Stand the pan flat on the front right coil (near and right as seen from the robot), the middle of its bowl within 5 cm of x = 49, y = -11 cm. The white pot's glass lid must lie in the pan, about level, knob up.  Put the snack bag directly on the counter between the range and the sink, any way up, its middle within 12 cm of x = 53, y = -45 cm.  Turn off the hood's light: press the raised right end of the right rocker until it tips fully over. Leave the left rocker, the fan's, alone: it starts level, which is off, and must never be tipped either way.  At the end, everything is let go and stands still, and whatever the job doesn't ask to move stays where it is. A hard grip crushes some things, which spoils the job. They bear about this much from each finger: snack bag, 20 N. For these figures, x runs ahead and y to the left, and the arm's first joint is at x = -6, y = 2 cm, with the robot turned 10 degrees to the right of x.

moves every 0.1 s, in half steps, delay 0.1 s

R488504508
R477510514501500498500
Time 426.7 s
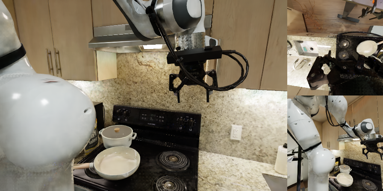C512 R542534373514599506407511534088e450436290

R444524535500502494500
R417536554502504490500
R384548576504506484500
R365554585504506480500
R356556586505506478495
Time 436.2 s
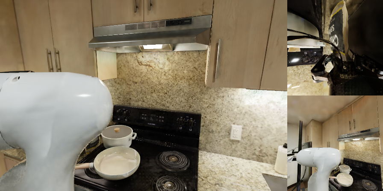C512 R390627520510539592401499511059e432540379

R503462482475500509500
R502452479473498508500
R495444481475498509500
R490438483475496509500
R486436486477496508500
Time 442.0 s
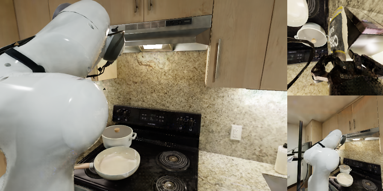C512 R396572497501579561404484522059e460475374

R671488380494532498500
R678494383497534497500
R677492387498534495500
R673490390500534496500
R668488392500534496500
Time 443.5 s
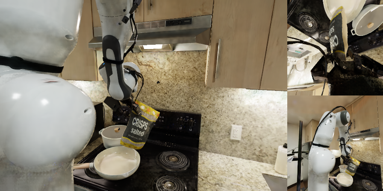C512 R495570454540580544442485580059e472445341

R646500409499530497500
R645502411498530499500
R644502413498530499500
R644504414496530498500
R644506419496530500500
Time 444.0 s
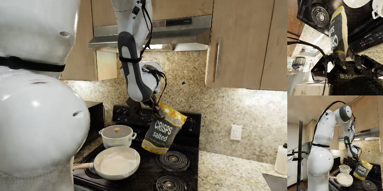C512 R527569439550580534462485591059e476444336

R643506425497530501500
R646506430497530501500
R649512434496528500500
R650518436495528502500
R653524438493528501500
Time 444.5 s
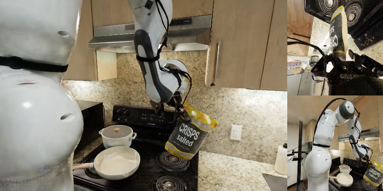C512 R558567424557579522486483598059e482445333

R654526440492528503500
R656528441492528503500
R657528439490528502500
R657528439490528502500
R653532444490528502500
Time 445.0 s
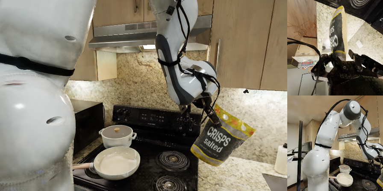C512 R589567410560580509509482598059e492450334

R648534446490526502500
R631552455490524502500
R618570460491520505500
R591598473491514505500
R571618480491510505500
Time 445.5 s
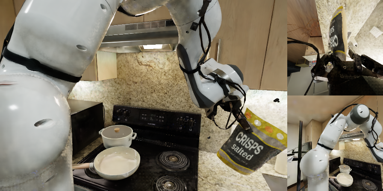C512 R616569399561579498528482594059e503459336

R545630490491506505500
R527634498493504506500
R510630506496502505500
R504626512
R499622513
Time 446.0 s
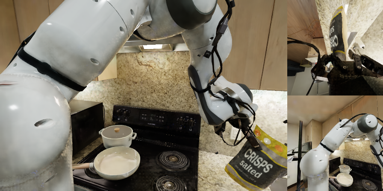C512 R624588396559581492533485593059e512472342

R498622510
R497616507494496493500
R497612507489496489500
R492596510482496480500
R486584514478496474500
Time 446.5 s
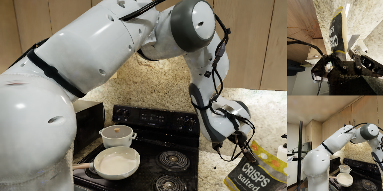C512 R624605396561578491533485593059e514483349

R477574519475496466500
R471568518472498463500
R464566520471498460500
R459566520471498460500
R458566517471498460500
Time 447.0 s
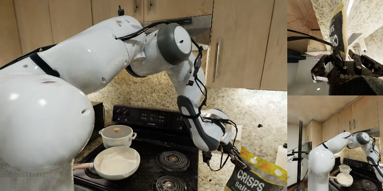C512 R619615401576563482530491595059e506494363

R457568515472500463500
R464564509474500468500
R468562504478498474500
R478554495482498482500
R488546488486498488500
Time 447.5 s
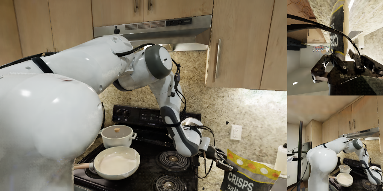C512 R611622407587543476529496596059e497505373

R495538481490500494500
R498532478491500496500
R497528475492500499500
R495528476492500499500
R493530475492500499500
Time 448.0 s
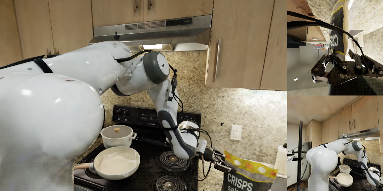C512 R611623408589539476528497596059e495509375

R492530477492500499500
R491528479494500500500
R493522486
R494512493
R496508498
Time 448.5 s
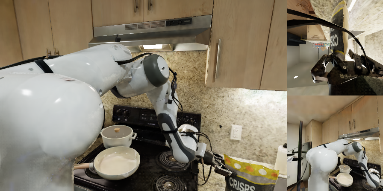C512 R611626405590537474527500596059e495511375

R496506498
R499506497
R497506497
R497504497
R497504497
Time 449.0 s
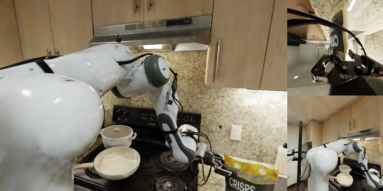C512 R611626406589537474528500596059e496511375

R497504497
R497502497
R496502498
hold
R498502499499500502524
R498500499499500502524
R498500499499500502522
R502494501498500499512
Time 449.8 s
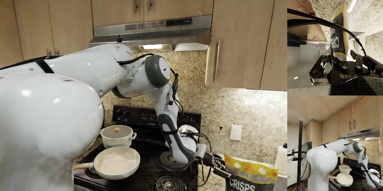C512 R610628405589538474528500596076e496511375

R503490503
R503490503
R503490503
R503490503
R503492503
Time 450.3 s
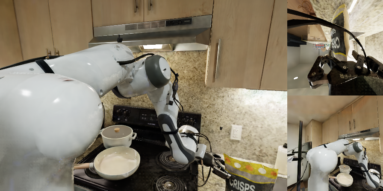C512 R610628405589538474528500596083e496511375

R501494503
R502496501
hold
hold
hold
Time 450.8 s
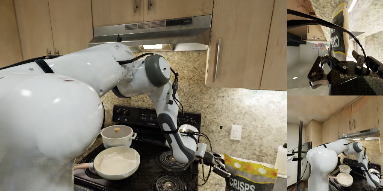C512 R610627405589538474528500596083e496511375

hold
hold
R487496501
R474490505
R442476515
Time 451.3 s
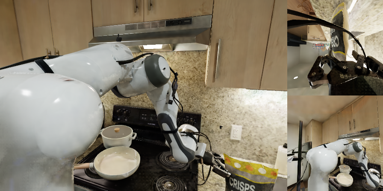C512 R610627406589538474528500596083e495510375

R414462521
R388450525
R370442526501500503500
R353446526497494507500
R343452524493490512500
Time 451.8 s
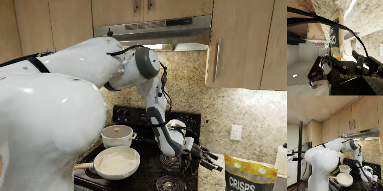C512 R595622413590537476525502597083e486504378

R328462524483480519494
R320472527477472525494
R314476531471464529492
R314478536467460532500
R315478538467456534494
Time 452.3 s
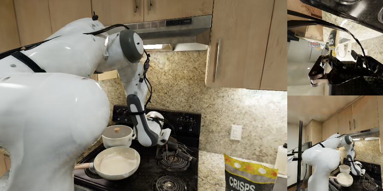C512 R564618422588545484510517598075e472489379

R318478542467454534500
R320480543468454536493
R320482543468454536500
R320482543468456536493
R320482543468456535500
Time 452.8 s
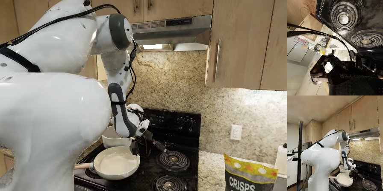C512 R530617432580560496477537590067e464477375

R321482545468456535493
R321484545468456535500
R323484546468456535494
R324484549469456533500
R327486552469456533493
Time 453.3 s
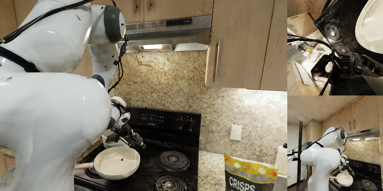C512 R496616440566575501446547570058e458471372

R327488556469456533500
R329492563470456531493
R331496564470458531500
R334506566471460529494
R335520568471462527500
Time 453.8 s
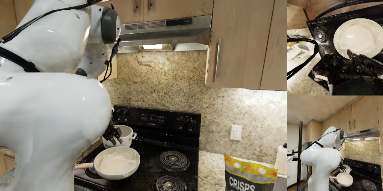C512 R461614449549587501420544541049e454470372

R342540569473464523495
R345556570476468522500
R371580566482478517500
R394598562487488510500
R426600554494496504500
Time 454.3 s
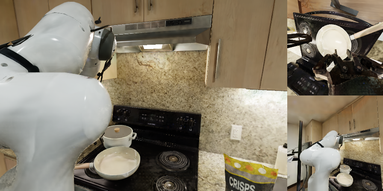C512 R431620457535593496408536515044e450482378

R443596548
R465570542
R480548537
R494522534
R503506529
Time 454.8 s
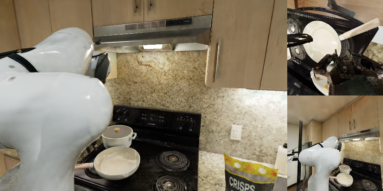C512 R421635461533594494407534512044e444498383

R507496525
R507494520
R508494518
R507496516
R505498513
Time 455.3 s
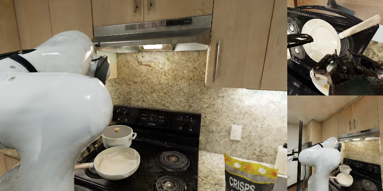C512 R421635463534594494407534512044e443500384

R503500508
R503502503
hold
hold
hold
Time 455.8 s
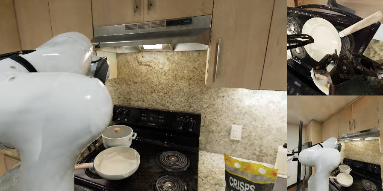C512 R421636464534594495407535513044e443501384

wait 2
R503508499
R504520500
R509544499500504500500
R512564498
R514576502
R514578503
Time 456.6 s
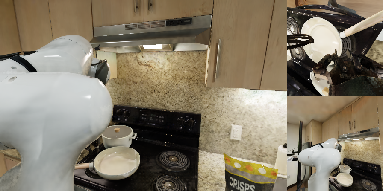C512 R423640463535593493408536514044e443505384

R512574507
R511566509505502504500
R506552511505500504500
R504540512505500504500
R499524513505500504500
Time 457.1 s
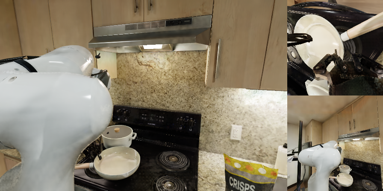C512 R427652462536593492408537515044e443513385

R495514513505498504500
R493508512506498502460
R494506510506498502460
R494506508505498504460
R494506508505498504469
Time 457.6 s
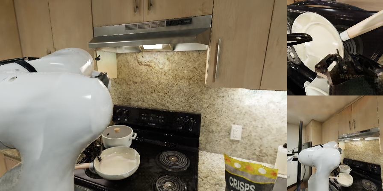C512 R427654463536593492408536515026e443515385

R498506506503498503479
R501504503502500501489
R502502501500500500491
R502502501500500500491
R502502501500500500491
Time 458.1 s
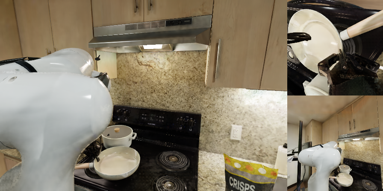C512 R427654464534594494408535515009e443515385

R502502501
R502502501
R502502501
R502502501
R502502501
R502502501
R502502501
R502502501
R502502501
R502502501
R502502501
R501502498
R501502498
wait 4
R500492494
R502480490
R505448478
R507416466
R533396451
R560378438499504497491
R608382432499510493491
R646392428499512491491
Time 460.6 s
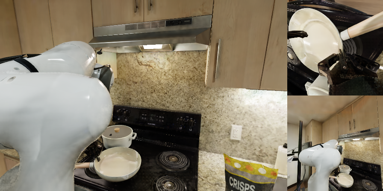C512 R430651460531595494406531515009e447508385

R672408424499514491491
R684422420499514491491
R683428420499516491491
R675428421499514491491
R669426427499514491491
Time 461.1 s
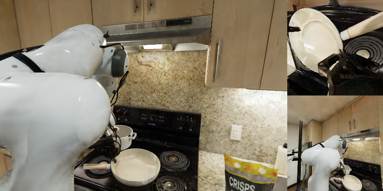C512 R460647449530595491408531523009e461495383

R663426431499512491491
R660426436499510493491
R658426438499510493491
R642440444499508493491
R628454451499508493491
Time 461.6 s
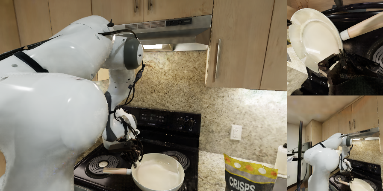C512 R491647438530595488411532532009e473490380

R585476466499504493491
R551498480499502493491
R522512494
R507520505499498493491
R507510516500498494491
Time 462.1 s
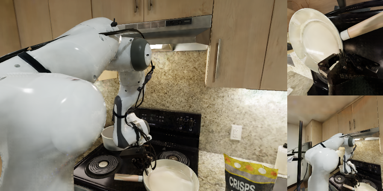C512 R504652431529595487412532534009e480492378

R511498520501500492491
R510498517501502492491
R509502515502502494491
R507502514502502494491
R507502514
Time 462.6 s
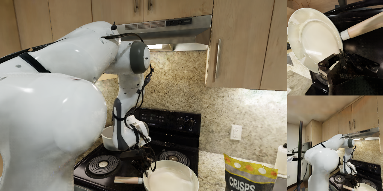C512 R504654431530594487412533533009e479495379

R507502514
R507502514
R507502514
R507502514
R507502514
R508502512
R508502512
R506502511
R505502509
R503500508
R502500505
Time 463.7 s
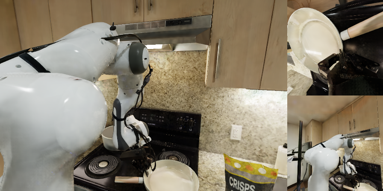C512 R505654432532594487412534534009e478495380

hold
hold
hold
hold
R501500498498500499531
R501500498498500499531
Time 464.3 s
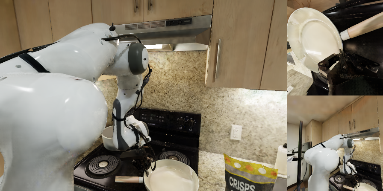C512 R505654433532594487413535534009e477496380

R501500498498500499530
R497496497497500501520
R495488496499500502510
R497484497
R495484496
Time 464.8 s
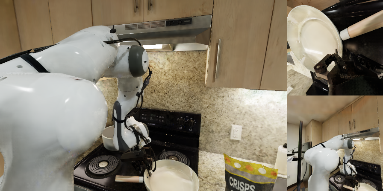C512 R506656433533594487413535534039e477497381

R496484494
R496486494
R495488491
R494492489
R496496490
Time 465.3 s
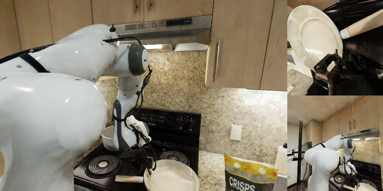C512 R506654434533594488413535534039e477496380

R497498492
hold
hold
hold
hold
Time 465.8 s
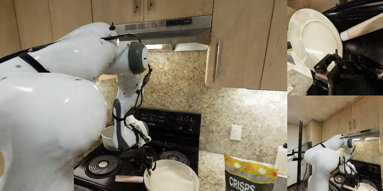C512 R505654432532594487412535534039e477495380

hold
hold
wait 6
R496490505
R493478506
R480444511
